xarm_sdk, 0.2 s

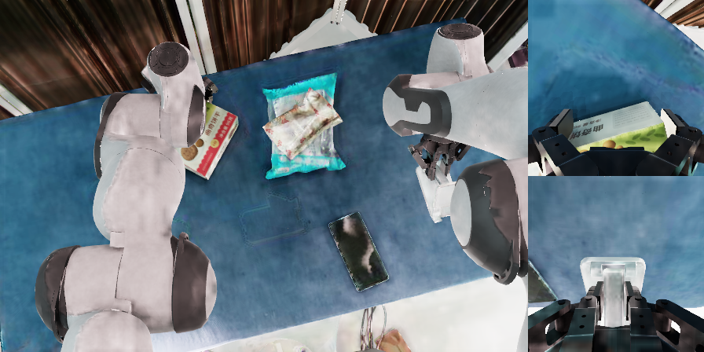R 459 -390 122, -50 -1 -86, 3 -100 -1, 19. L 713 82 30, 5 -2 -100, 57 -82 4, 85. Camera 252 17 1245, 23 -5 -97, -21 -98 0
right.set_servo_cartesian([459.1, -390.4, 122.2, -179.7, 30.3, 2.0])
right.set_gripper_position(193)
left.set_servo_cartesian([713.0, 82.4, 30.2, 177.6, -1.6, 34.7])
left.set_gripper_position(848)

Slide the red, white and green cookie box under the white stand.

right.set_servo_cartesian([459.1, -390.3, 122.1, -179.7, 30.3, 2.0])
right.set_gripper_position(1)
left.set_servo_cartesian([681.5, 92.9, 33.9, 180.2, 0.3, 38.6])
left.set_gripper_position(850)
